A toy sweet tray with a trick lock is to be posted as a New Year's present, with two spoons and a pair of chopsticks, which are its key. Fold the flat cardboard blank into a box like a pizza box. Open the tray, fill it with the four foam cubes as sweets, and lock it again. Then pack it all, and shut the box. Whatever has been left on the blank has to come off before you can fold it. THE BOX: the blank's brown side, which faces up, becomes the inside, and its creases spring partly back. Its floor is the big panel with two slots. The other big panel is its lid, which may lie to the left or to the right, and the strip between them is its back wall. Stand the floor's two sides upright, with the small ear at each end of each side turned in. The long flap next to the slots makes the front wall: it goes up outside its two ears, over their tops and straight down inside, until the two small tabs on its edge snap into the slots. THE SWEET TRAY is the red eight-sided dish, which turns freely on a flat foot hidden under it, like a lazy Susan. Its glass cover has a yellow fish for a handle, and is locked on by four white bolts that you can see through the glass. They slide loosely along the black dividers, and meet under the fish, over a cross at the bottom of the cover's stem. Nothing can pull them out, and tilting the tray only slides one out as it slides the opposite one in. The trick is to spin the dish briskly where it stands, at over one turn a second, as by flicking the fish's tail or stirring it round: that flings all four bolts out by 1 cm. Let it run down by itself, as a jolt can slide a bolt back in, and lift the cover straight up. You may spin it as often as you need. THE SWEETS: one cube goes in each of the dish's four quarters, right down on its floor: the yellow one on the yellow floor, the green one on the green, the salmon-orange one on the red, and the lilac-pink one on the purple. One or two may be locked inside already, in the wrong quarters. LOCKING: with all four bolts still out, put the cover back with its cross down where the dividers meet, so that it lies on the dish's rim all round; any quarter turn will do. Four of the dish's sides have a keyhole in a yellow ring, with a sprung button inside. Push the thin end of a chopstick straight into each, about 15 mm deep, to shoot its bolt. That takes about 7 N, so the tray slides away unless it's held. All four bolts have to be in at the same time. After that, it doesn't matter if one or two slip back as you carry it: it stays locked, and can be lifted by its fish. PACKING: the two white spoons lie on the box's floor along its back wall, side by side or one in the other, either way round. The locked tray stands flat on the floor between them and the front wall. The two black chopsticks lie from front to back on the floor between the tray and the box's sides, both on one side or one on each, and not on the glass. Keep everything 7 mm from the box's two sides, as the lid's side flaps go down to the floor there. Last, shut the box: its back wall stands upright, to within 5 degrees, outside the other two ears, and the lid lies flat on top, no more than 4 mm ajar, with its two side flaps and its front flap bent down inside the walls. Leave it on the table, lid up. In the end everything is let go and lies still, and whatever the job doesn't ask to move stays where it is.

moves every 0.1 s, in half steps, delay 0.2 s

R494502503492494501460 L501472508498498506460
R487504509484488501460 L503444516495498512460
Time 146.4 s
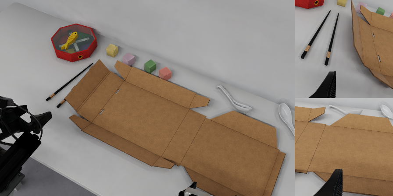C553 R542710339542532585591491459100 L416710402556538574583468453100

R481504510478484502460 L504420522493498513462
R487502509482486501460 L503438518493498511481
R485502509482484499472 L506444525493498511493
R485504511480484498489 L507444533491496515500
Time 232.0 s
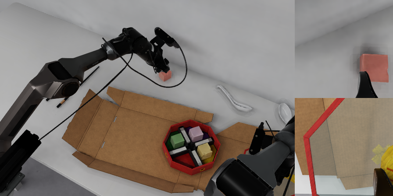C553 R585720353501600505543495590024 L514728463545584531558499419044

hold
hold
hold
hold
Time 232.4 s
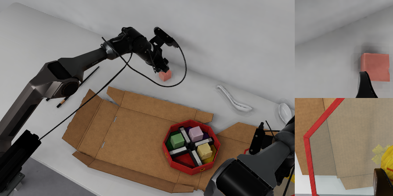C553 R585720353501600505543495590024 L513728463545584530558498419044

hold
L506516504502502500511
L509532507502504500511
L511540509502506500505
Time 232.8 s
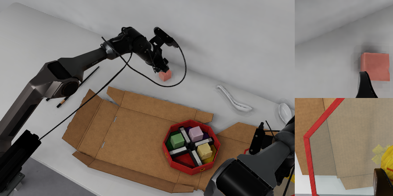C553 R585720353501600505543495590024 L513728463545584530558498419046

L511540509
L509524509
L509516509
L509514509
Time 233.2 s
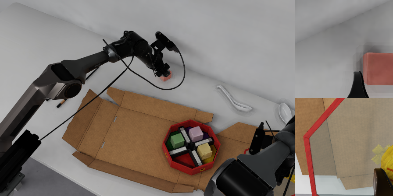C553 R585720353501600505543495590024 L514734464544585528556498417054

L509516509
L509518507
L509518507
L509516507
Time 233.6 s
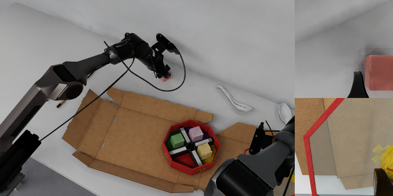C553 R585720353501600505543495590024 L515737464544585528556499417054

L507512507
L506506504
L506502504
L506500504
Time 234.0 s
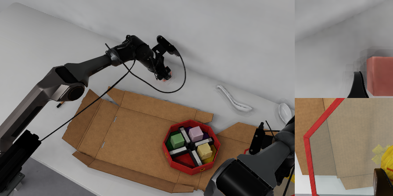C553 R585720353501600505543495590024 L515739465544585528556499417054

L506500504
L504500502
hold
hold
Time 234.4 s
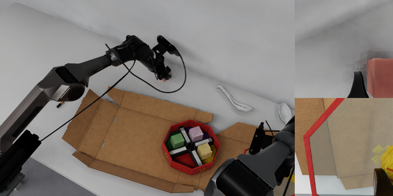C553 R585720353501600505543495590024 L516739465545585529556499417054

hold
hold
hold
hold
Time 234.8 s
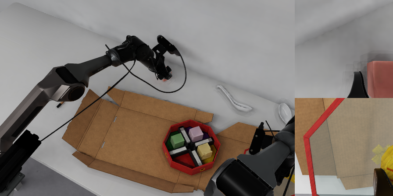C553 R585720353501600505543495590024 L516739465545584529556499417054

hold
hold
hold
L502498500500500498472
L502498500500500498472
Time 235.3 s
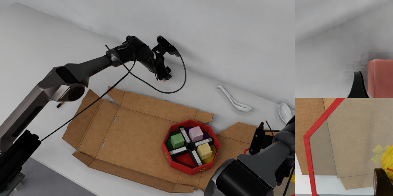C553 R585720353501600505543495590024 L516739465545584529556499417054

L502496500500500498485
L500494502500502500494
L500454500500502498494
L498416500502500498494
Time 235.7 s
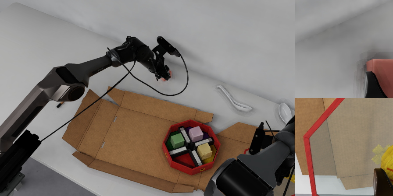C553 R585720353501600505543495590024 L516740465545584529556498417032

L498428500502500498504
L498452502
L496482502
L494498500
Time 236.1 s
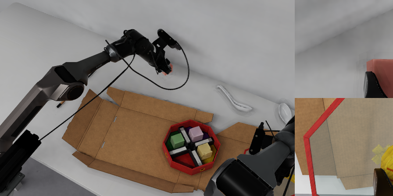C553 R585720353501600505543495590024 L517729465548583530555498416032

L494500500
L494500500
L496498502
L496498502
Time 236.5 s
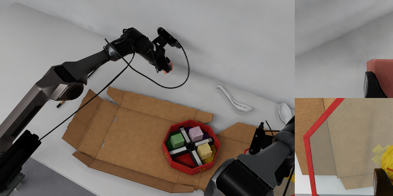C553 R585720353501600505543495590024 L516729465547583529555498416032

hold
hold
hold
L506480470500502498500
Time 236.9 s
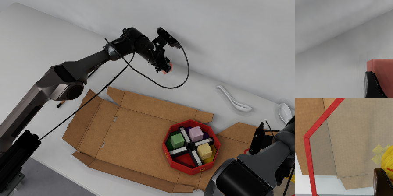C553 R585720353501600505543495590024 L516729465547584529555498416032

L513460441502504496500
L521464421502504496500
L534476408502506494500
L532494406502508498500
L528504408500508500500
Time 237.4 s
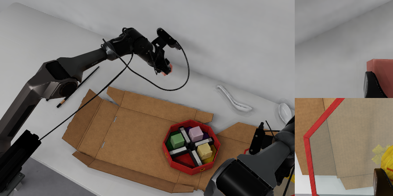C553 R585720353501600505543495590024 L516724457547583529554498416032

L526506410500506500500
L525502412500506498500
L526500410500506498500
L524500410500508498500
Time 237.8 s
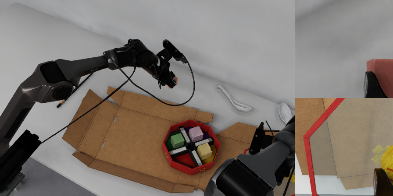C553 R585720353501600505543495590024 L520724442547584527551499414032

L522500409500508498500
L522502409500508498500
L522502407500506498500
L520502409500506500500
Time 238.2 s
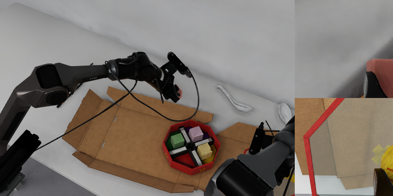C553 R585720353501600505543495590024 L522724428548584525547499412032

L518502407500506500500
L516502407500508498500
L514502407498508498500
L514502407498508498500
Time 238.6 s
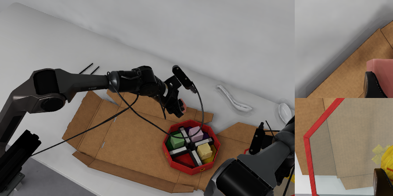C553 R585720353501600505543495590024 L525724412548584523544499410032

L514502407500506498500
L514502407500506498500
L514502407500506498500
L512502407500508500500
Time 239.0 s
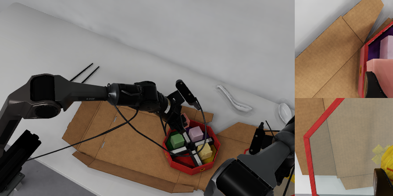C553 R585720353501600505543495590024 L527724397549584521541499409032

L510504406500508500500
L507520418500506500500
L503534436
L502540452500504502500
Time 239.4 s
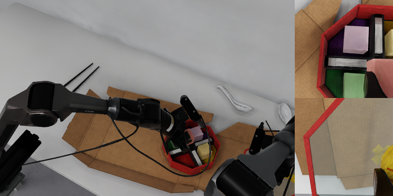C553 R585720353501600505543495590024 L529724383551584519537498407032

L503540462
L502544474
L501546482
L501546488
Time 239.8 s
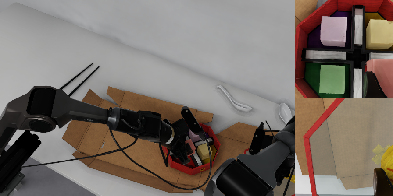C553 R585720353501600505543495590024 L529726378551584519537498407032

L501542490
L501540490
L501540490
L501540490
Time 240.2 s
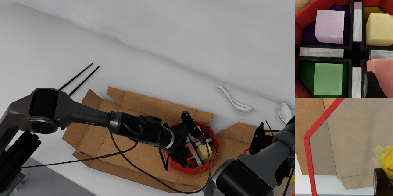C553 R585720353501600505543495590024 L529731377551584519537498407032

L499536490
L499530490
L499524490
L499522490
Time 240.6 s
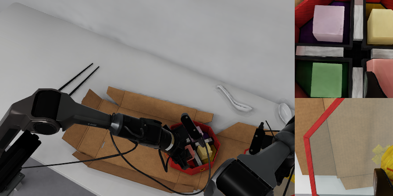C553 R585720353501600505543495590024 L529733377551584519537498407032

L499522490
L499522490
L499520492
L499512494
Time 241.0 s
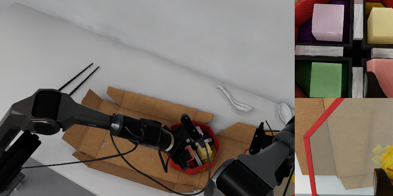C553 R585720353501600505543495590024 L529734377551584519536498407032

L500504496
hold
hold
hold
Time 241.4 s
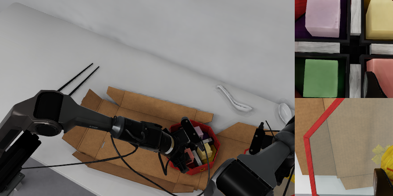C553 R585720353501600505543495590024 L529736376551584518536499407032

L502500500500500500514
L502500500500500500513
L502498500500500500507
hold
L493470507
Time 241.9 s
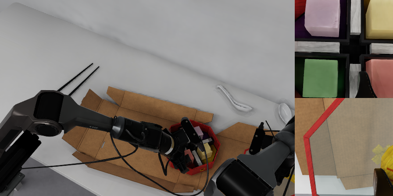C553 R585720353501600505543495590024 L529736376550584518536499407044

L485442517498498502500
L485444517
L471456536496492502500
L457476557496488504500
L444490570496486506500
